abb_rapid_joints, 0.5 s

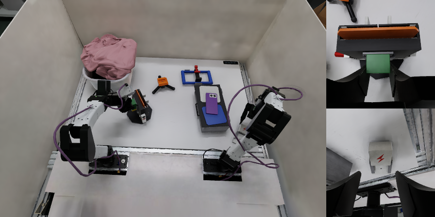R joints -35 101 72 -62 0 -5, 225 -463 76, -1 1 -100, -49 -87 0, 70. L joints 1 75 45 -26 48 47, 294 202 132, 39 -74 -54, -88 -47 0, 38. Camera -200 26 988, 49 0 -87, 4 -100 2
T_ROB_R: MoveAbsJ [-34.6,101.0,71.8,-61.7,-0.1,-5.3], vmax, fine, tool0;
T_ROB_R: g_MoveTo 69.6;
T_ROB_L: MoveAbsJ [0.7,75.0,45.3,-25.7,47.9,47.0], vmax, fine, tool0;
T_ROB_L: g_MoveTo 37.9;

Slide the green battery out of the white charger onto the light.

T_ROB_L: MoveAbsJ [1.0,75.4,44.8,-24.9,48.5,47.0], vmax, fine, tool0;
T_ROB_L: g_MoveTo 57.5;
